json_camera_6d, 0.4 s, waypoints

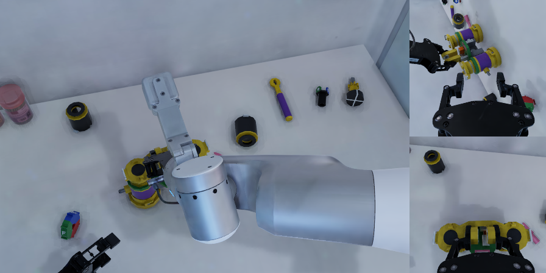R -66 29 716, -27 -17 95, 92 -32 21, 33. L -154 178 639, 56 -37 74, -39 67 63, 49. Camera 744, 0 -54 -84
{"right": {"position": [-0.066, 0.029, 0.716], "rotation": [-0.268, -0.933, -0.242, 0.925, -0.319, 0.206], "gripper": 0.033}, "left": {"position": [-0.154, 0.178, 0.639], "rotation": [0.734, 0.640, -0.229, -0.390, 0.673, 0.629], "gripper": 0.049}}

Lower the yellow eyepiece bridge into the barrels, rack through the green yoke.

{"right": {"position": [-0.067, 0.032, 0.720], "rotation": [-0.275, -0.932, -0.235, 0.923, -0.324, 0.207], "gripper": 0.000}, "left": {"position": [-0.153, 0.178, 0.639], "rotation": [0.735, 0.636, -0.235, -0.387, 0.678, 0.625], "gripper": 0.049}}
